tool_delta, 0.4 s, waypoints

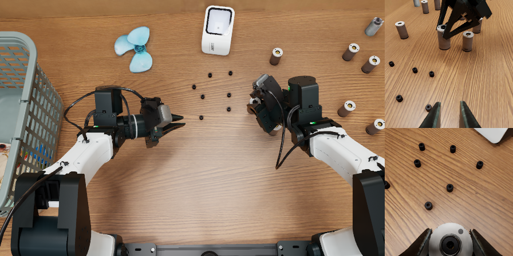R 140 811 355, -51 66 56, 73 -1 68, 30. L -60 766 288, 91 34 23, 23 3 -97, 13. Camera 902, -3 94 33, 100 4 0

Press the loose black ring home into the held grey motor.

R489571501476496524488 L480504476511498490499
